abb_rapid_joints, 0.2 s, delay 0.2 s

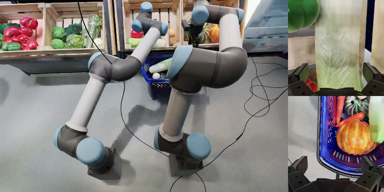R joints -199 -72 77 -88 -93 -109, 596 -323 588, -14 0 -99, 99 0 -14, 84. L joints -209 -25 23 -96 -85 62, 875 -48 444, 17 1 -99, -99 1 -17, 85. Camera -200 4 1271, 54 -1 -84, -4 -100 -1
T_ROB_R: MoveAbsJ [-198.7,-72.2,77.2,-87.5,-92.6,-108.7], vmax, fine, tool0;
T_ROB_R: g_MoveTo 84.4;
T_ROB_L: MoveAbsJ [-208.6,-25.3,22.9,-96.2,-84.9,62.5], vmax, fine, tool0;
T_ROB_L: g_MoveTo 84.8;

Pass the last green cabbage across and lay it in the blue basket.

T_ROB_R: g_MoveTo 85.0;
T_ROB_L: MoveAbsJ [-208.5,-24.4,23.9,-98.0,-84.9,62.6], vmax, fine, tool0;
T_ROB_L: g_MoveTo 84.9;
